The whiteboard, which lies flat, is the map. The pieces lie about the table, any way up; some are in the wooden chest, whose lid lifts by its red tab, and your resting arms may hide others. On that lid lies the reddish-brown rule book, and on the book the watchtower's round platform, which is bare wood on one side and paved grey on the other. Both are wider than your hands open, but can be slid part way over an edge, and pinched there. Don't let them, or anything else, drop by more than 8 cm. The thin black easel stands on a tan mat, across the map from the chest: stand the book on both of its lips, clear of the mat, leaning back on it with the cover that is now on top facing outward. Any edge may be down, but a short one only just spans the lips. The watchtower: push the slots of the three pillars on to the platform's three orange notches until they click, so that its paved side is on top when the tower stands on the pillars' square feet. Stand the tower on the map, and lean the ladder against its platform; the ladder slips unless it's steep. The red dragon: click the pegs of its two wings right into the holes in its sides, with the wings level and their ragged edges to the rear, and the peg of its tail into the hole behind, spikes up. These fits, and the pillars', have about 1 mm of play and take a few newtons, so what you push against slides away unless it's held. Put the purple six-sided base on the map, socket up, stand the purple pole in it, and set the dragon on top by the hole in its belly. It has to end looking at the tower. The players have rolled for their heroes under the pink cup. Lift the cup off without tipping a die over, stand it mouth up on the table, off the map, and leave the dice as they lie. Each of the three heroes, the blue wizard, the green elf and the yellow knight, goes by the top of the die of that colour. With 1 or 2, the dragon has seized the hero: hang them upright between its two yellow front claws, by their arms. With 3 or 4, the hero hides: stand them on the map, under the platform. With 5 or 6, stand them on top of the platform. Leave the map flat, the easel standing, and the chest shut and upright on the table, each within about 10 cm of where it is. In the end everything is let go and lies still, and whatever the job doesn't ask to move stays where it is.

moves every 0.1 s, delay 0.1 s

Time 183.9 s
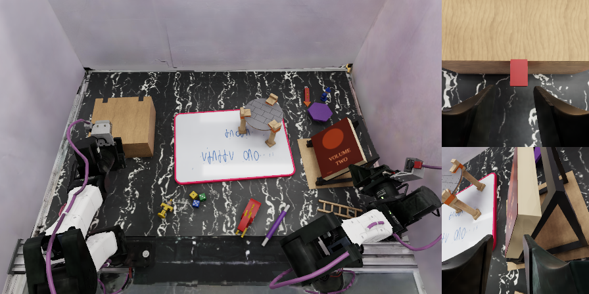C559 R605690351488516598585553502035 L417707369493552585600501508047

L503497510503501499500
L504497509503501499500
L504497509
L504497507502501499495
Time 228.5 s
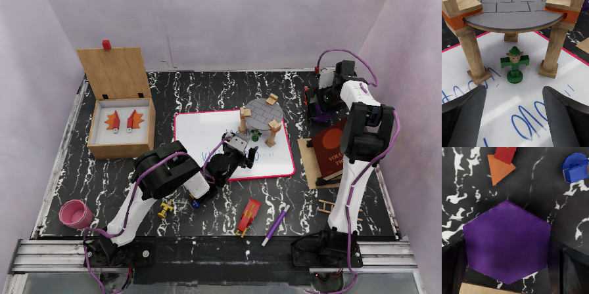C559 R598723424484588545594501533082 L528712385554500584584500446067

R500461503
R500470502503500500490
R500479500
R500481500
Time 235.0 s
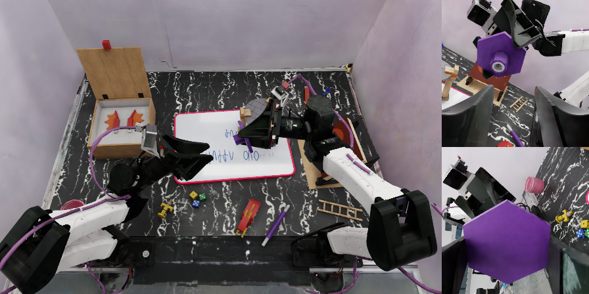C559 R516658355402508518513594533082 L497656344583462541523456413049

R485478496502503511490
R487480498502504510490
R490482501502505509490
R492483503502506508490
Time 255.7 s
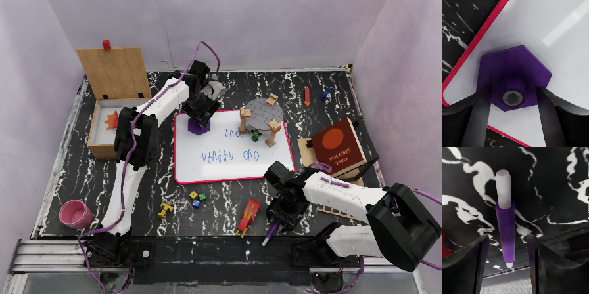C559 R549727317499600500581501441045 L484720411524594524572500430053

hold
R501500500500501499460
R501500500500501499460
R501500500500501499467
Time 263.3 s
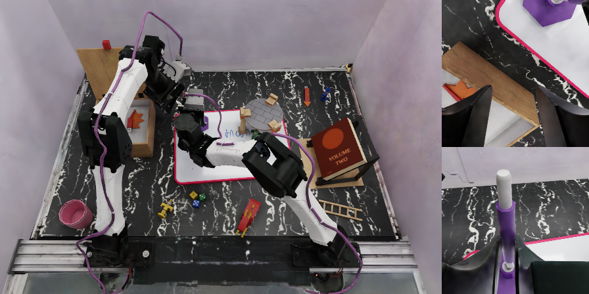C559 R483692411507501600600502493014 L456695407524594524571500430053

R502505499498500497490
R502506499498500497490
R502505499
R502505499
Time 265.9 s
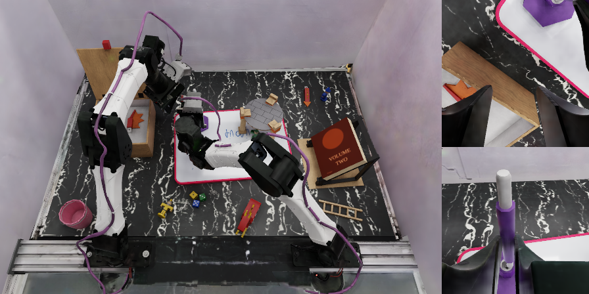C559 R482696412507500600600498493014 L456695407524594524571500430053

R499497500
R500497500
R500498500
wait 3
R499501500
R498503501499500501490
R498505501
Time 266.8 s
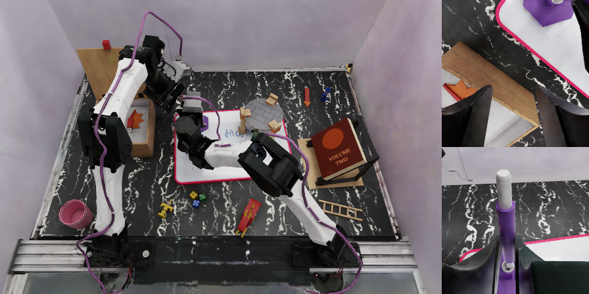C559 R482695412507500600600499493014 L456695407524594524571500430053

R499508501
R499514500
R500518499
R500519499
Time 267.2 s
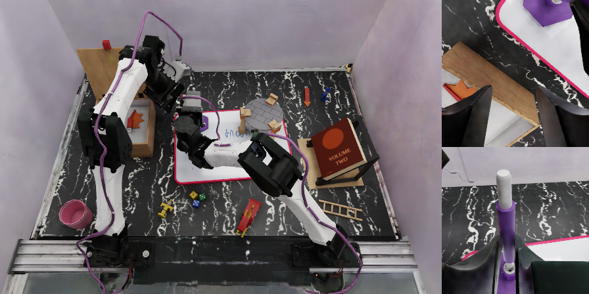C559 R482695412507500600600499493014 L456695407524594524571500430053

R500517500
R500515500
R500517499
R500519499
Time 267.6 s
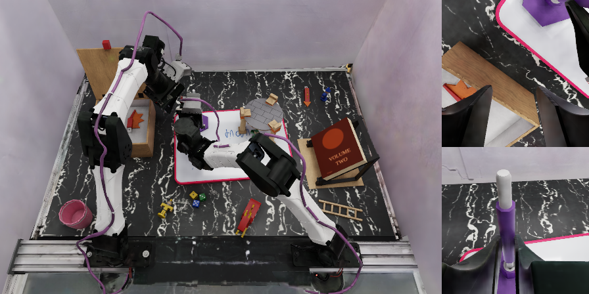C559 R481698412507500600600499493014 L456695407524594524571500430053

R501515499
R501513500
R501512500
R501511499
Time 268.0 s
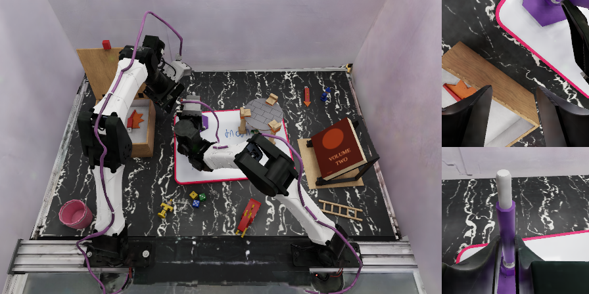C559 R481700412507500600600499493014 L456695407524594524571500430053

R501510499
R501508499
R501507499
R501507499
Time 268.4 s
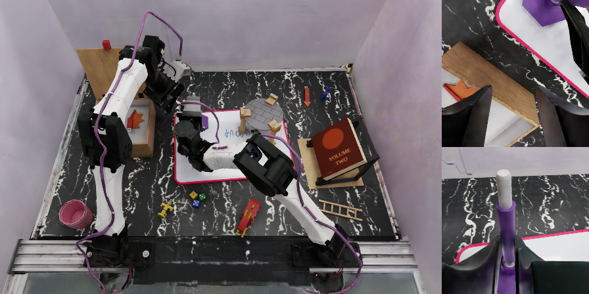C559 R481701413507500600600499493014 L456695407524594524571500430053

R501507499
R501507499
R502507499
R502506499
R502505499
R501504499
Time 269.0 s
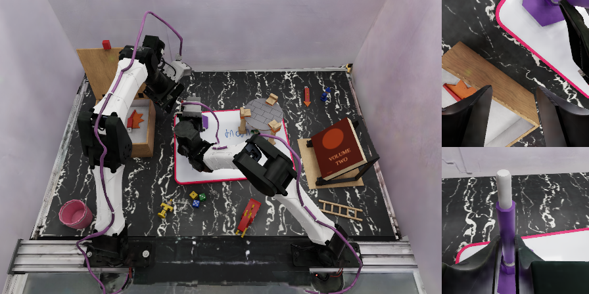C559 R481702413507500600600500493014 L456695407524594524571500430053

R501504499
R501503499
R501503499
R501502499
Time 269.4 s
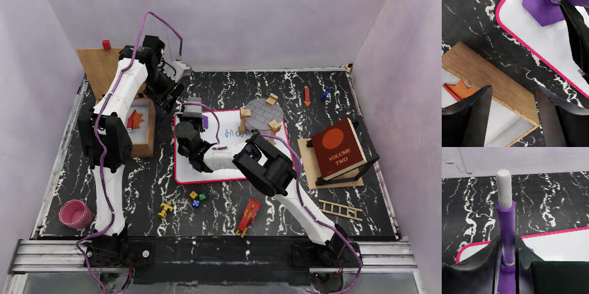C559 R481702412507500600600500493014 L456695407524594524571500430053

R501502499
R501502500
R501502500
R501502500
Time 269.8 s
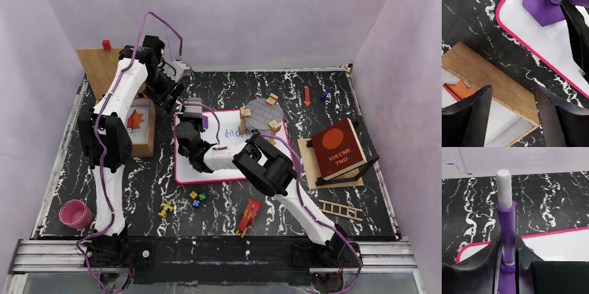C559 R481702412507500600600501493014 L456695407524594524571500430053

R500502500
R500502499
R500502499
R501502500
R501502500
R501502500
R500502499499500498514
R500502500499500498514
R500502500499500498513
R500498501
R499495501
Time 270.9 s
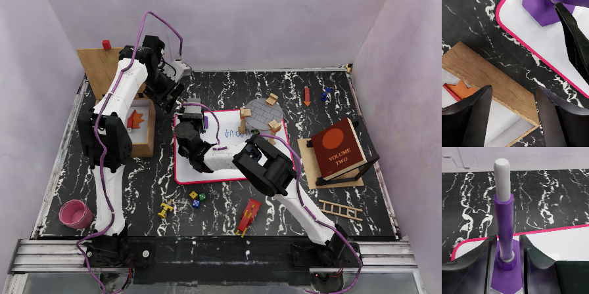C559 R482704412507502600600497493027 L456695407524594524571500430053

R499495501
R498495501
R498495501502500502514
R499495501502500502514
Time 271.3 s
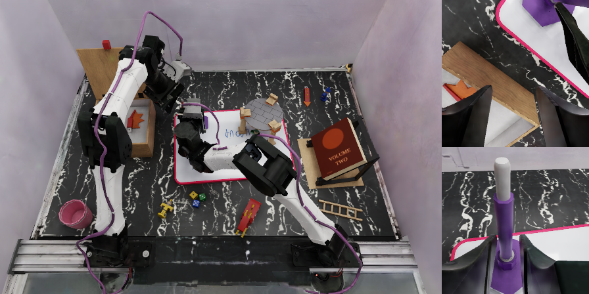C559 R482704412507502600600497493029 L456695407524594524571500430053

R499495501502500502511
R499496501
R499497500
hold
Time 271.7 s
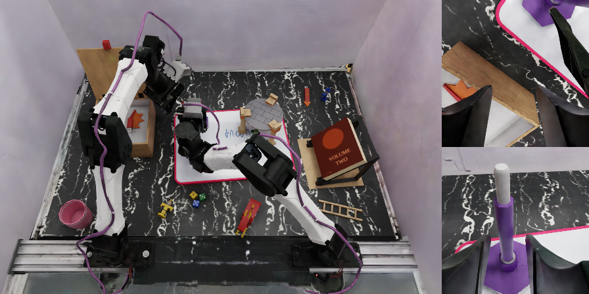C559 R482703412507501600600499493041 L456695407524594524571500430053

R499499488
R498498476
R500495465
R501489458
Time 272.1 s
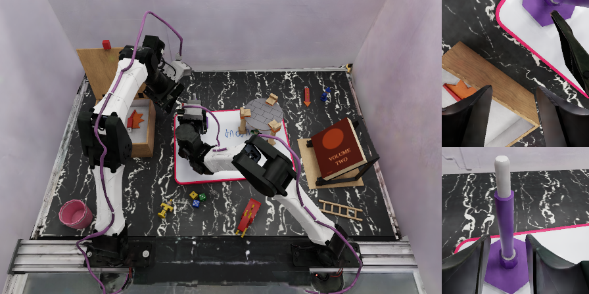C559 R481705410506501600600498494041 L456695407524594524571500430053

R513467467500502502500
R526445480500503506500
R535434491500504507500
R546430496498504507500 L512487487502497502500
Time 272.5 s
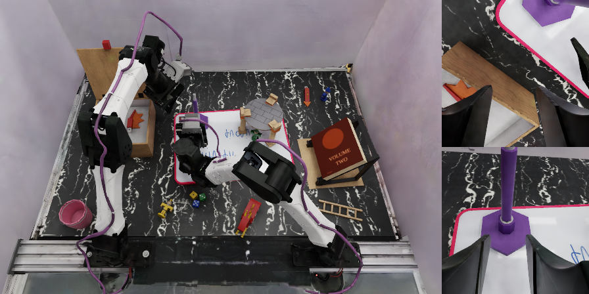C559 R483704399503504600600494498041 L456695407524594524571500430053

R553436497496504505500 L525474473503495504500
R558446496493502502500 L537461460505493505500
R558450495492500501500 L545448455509492504500
R552460496492499500500 L538452457509491501500
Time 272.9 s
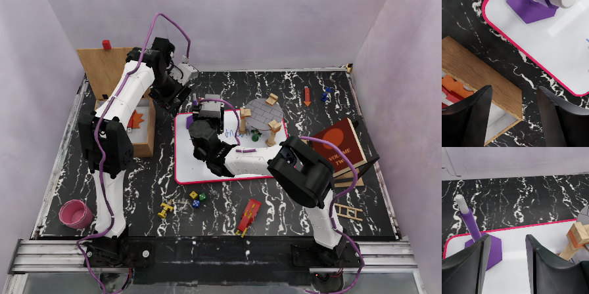C559 R498683399507506600600500493041 L464690400520594526573504432053

R548471497491499499500 L527464462506489499500
R544481498491498498500 L521475468504488498500
R531495496491498497500 L512488480501489499500
R533498497491498498500 L516489480501490497500
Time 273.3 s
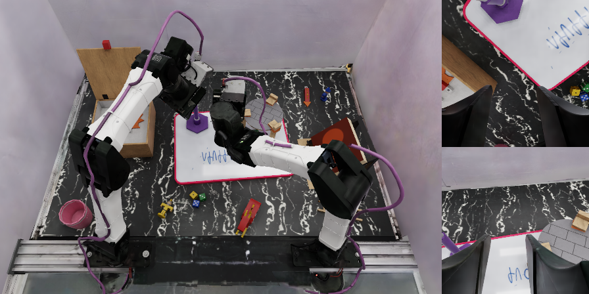C559 R512671400507510599600500492041 L475677389520591535577508437053

R536496499492498499500 L522485477501492494500
R544493501491498500500 L527480472502492492500
R537491500494499501500 L522481479503494493500
R536492500494499502500 L524480480503494491500
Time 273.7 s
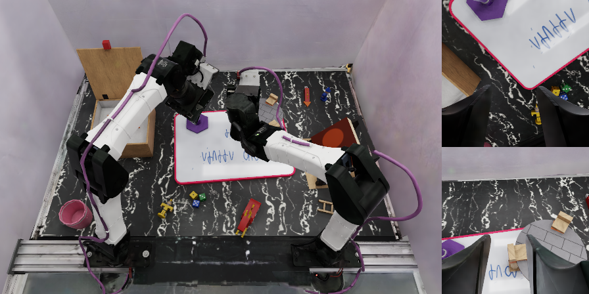C559 R523670402507517598600498493041 L482673382522590537581505441053

R534498501493498502500 L527483482502493489500
R541503503491498501500 L534484480501493487500
R535502502493499501500 L529487485501495489500
R534503501494498501500 L532485486501496487500
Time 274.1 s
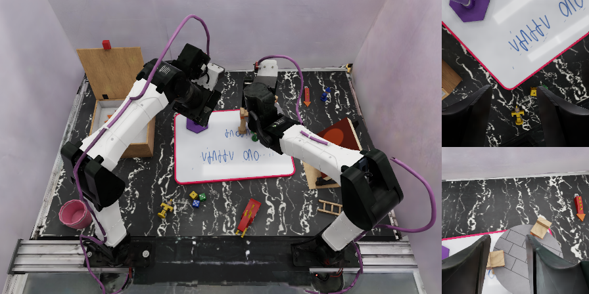C559 R534668405508522597600498493041 L489668375528587540584498445053

R532505502494497502500 L534484487501496485500
R538508505493497501500 L541482483501497483500
R533505504494499501500 L536485485501498485500
R530506504495498501500 L539484485500499484500
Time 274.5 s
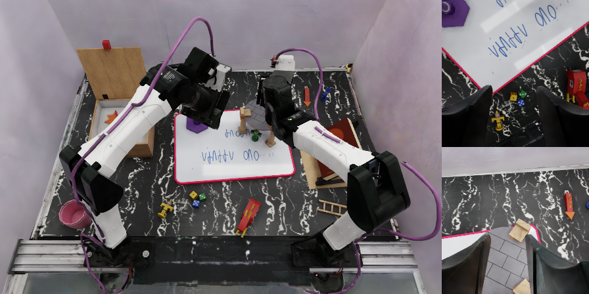C559 R545671409508528596600499492041 L498665371535584542585490448053

R527508504495497501500 L540485487500499483500
R533511508494496501500 L547485485500500482500
R529510505495498500500 L539487487500501485500
R526516506494498500500 L541487487501501484506
